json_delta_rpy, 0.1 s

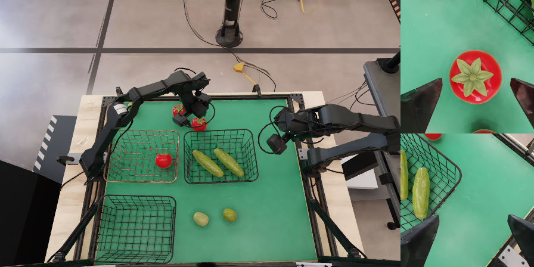R 69 -273 223, 35 30 -89, 66 -75 1, 79. L 216 25 64, -27 -27 -93, -71 71 0, 79. Camera -309 12 1033, 43 0 -90, -2 -100 -1

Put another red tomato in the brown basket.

{"right": {"grip": 1.00}, "left": {"position": {"x": -0.7, "y": -1.4, "z": -4.4}, "grip": 1.00}}
